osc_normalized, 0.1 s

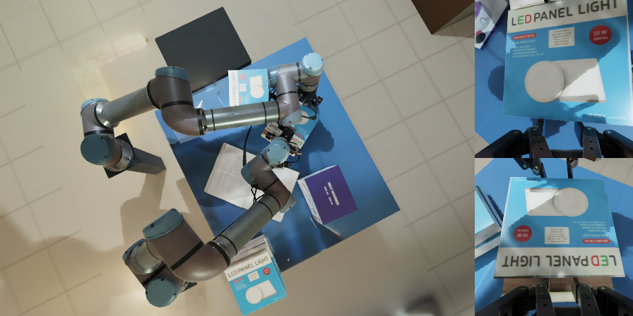R 699 16 100, 29 17 -94, 50 -87 0, 34. L 867 118 104, 3 -22 -97, -50 84 -21, 45. Camera 434 -78 1420, 4 8 -100, 89 -45 0

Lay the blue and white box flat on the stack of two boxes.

[0.000, 0.000, 0.000, 0.000, 0.000, 0.000, 0.23, 0.000, 0.000, 0.000, 0.000, 0.000, 0.000, -0.02]
